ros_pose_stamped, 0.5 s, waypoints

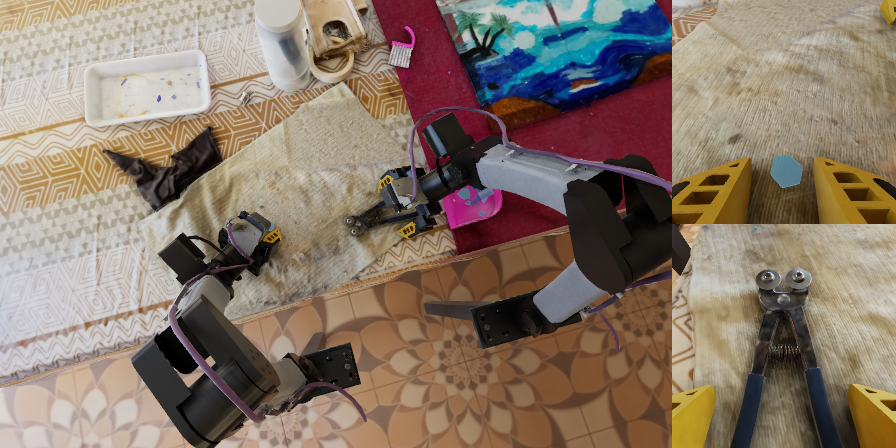R 273 -29 17, -11 73 -67, 99 14 -1, 84. L 306 232 13, 56 -67 -49, -77 -64 0, 36. Camera 129 131 802, 18 -5 -98, -26 -97 0
right_pose: {position: {x: 0.2727, y: -0.0290, z: 0.0166}, orientation: {x: -0.601, y: -0.689, z: -0.262, w: 0.309}}
right_gripper: {position: 0.0843}
left_pose: {position: {x: 0.3064, y: 0.2320, z: 0.0135}, orientation: {x: 0.782, y: -0.366, z: 0.457, w: 0.213}}
left_gripper: {position: 0.0362}

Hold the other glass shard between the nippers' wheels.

right_pose: {position: {x: 0.2729, y: -0.0295, z: 0.0160}, orientation: {x: -0.602, y: -0.690, z: -0.261, w: 0.307}}
left_pose: {position: {x: 0.3045, y: 0.2321, z: 0.0118}, orientation: {x: 0.786, y: -0.366, z: 0.449, w: 0.214}}
left_gripper: {position: 0.0246}
